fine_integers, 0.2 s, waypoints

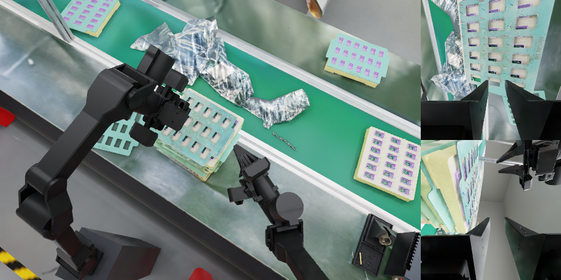R 395 16 214, 60 79 6, -14 3 99, 21. L 420 216 235, 38 -10 -92, -90 16 -40, 24. Camera 141 3 855, 36 13 -92, 37 -93 2
39511,1621,21357,4732,17786,18070,2065,41970,21566,23454,-18281,22070,-4875,2412

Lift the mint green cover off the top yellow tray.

39590,1210,21118,5433,18060,18287,2015,42482,22588,22852,-18311,22116,-4919,664
